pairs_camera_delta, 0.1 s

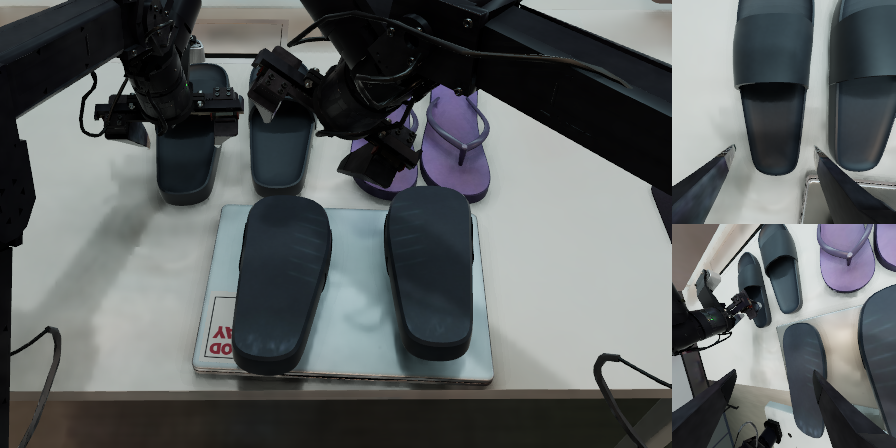R -28 -83 658, -41 21 89, 82 52 25, 86. L -197 -106 852, -2 36 93, 100 -4 4, 88. Camera 674, 1 -62 -79

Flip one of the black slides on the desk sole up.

R: position x=-1 y=-11 z=-2 rotation rx=+2.4 ry=-2.4 rz=+3.0 grip=+1 | L: position x=+0 y=+0 z=+0 rotation rx=+0.0 ry=+0.0 rz=+0.0 grip=+1
